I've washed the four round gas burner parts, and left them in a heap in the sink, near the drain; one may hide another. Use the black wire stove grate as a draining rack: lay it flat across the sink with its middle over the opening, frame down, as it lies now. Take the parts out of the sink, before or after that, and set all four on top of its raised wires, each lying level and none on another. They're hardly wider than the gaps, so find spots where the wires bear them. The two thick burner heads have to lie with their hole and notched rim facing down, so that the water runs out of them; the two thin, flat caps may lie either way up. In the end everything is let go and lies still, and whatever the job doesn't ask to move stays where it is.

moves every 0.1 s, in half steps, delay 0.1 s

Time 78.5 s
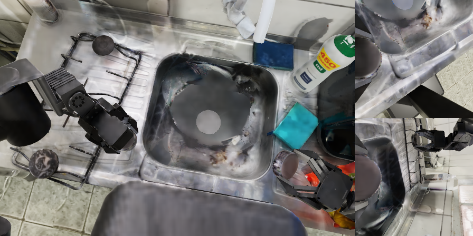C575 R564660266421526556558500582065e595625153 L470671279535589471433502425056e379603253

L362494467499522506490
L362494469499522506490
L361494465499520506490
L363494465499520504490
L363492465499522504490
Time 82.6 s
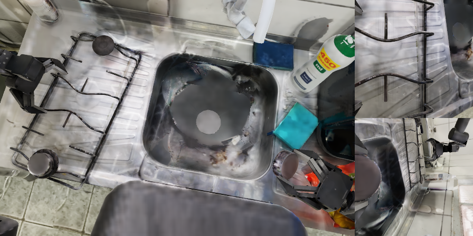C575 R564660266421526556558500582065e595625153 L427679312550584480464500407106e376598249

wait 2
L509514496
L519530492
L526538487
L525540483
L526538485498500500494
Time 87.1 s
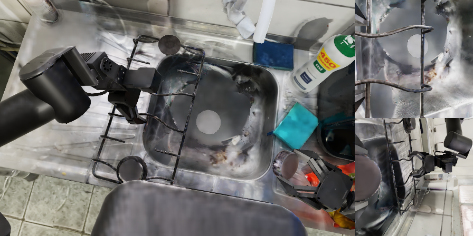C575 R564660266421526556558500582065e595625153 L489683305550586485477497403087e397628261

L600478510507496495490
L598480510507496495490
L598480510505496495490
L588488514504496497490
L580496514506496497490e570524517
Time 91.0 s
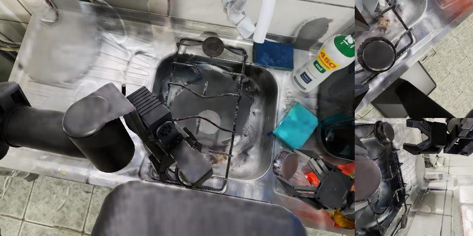C575 R564660266421526556558500582065e595625153 L508666264528590465423499436076e412628276

L501496506
L501496506
L501496506
L501496506
L501498504
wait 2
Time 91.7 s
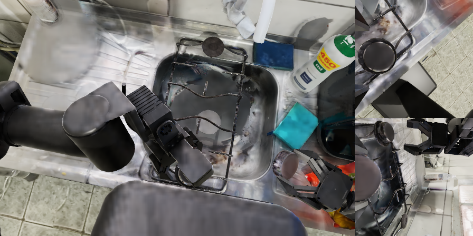C575 R564660266421526556558500582065e595625153 L508666265528590466423500436076e412628276

hold
L509520492
L517540485
L519550472
L517548472
L514544475
L510538478
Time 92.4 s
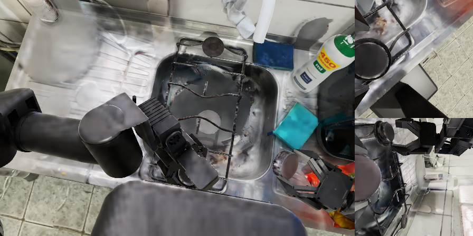C575 R564660266421526556558500582065e595625153 L512675262528590467423501436076e414631275

L505522485498502500492
L502510489498502500492
L501504494500500500484
L501502494500500500484
L501502494498500500484
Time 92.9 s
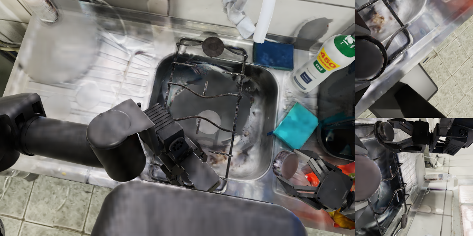C575 R564660266421526556558500582065e595625153 L513679261528590467423501436061e415633274

L501502494498500500489
L499502496498500500490
L500502498500500500492
L500502498500500500492
hold
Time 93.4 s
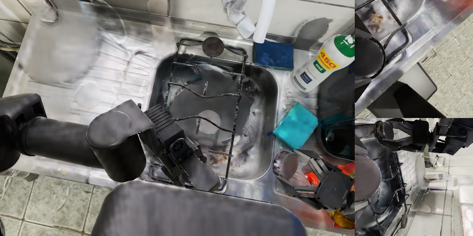C575 R564660266421526556558500582065e595625153 L513679260528590466423500436056e416633274

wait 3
L499470504
L500440510500498500490
L518442562504486497490
L526464607504474497490
L527482631502466500490
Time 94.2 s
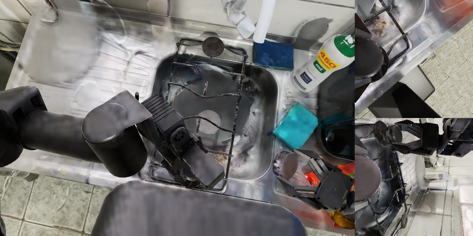C575 R564660266421526556558500582065e595625153 L514671266530590467427499431056e418631277

L527488635502466500490
L529492635502466500490
L529492635504466497490
L529490633504466497490
L527490631502468498490
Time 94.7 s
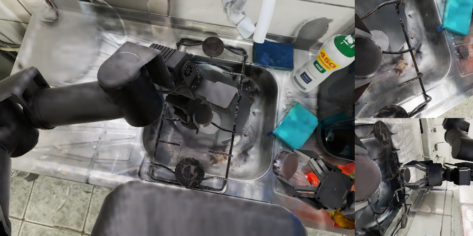C575 R564660266421526556558500582065e595625153 L520671299537590478451499413056e424630281

L522516598502476498490
L514542565502484500490
L507548525500494500490
L503538506e507522484
L502520500e504516489
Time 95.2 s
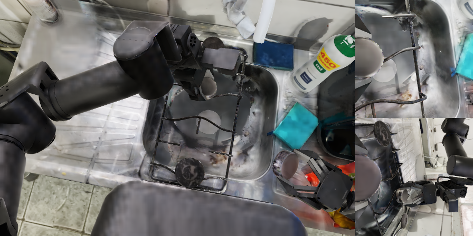C575 R564660266421526556558500582065e595625153 L524679317541590485465500406056e431631282

L502504500
hold
hold
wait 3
R476504513497494493490 L500498500500500500517
R452510527493490483490 L500498500500500500517
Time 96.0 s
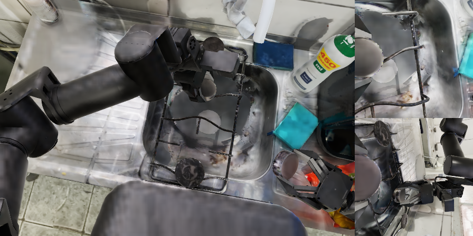C575 R563661266421528555558500582065e597625155 L524680317541590485465500406058e431632281

R423508545491480473490 L486472503500500498513
R406510554487474466490 L471446506
R397506560489472463490 L436436504501494494508
R396506562489472463490 L411440492500490488507
R398506564489470463490 L390452480495488487513
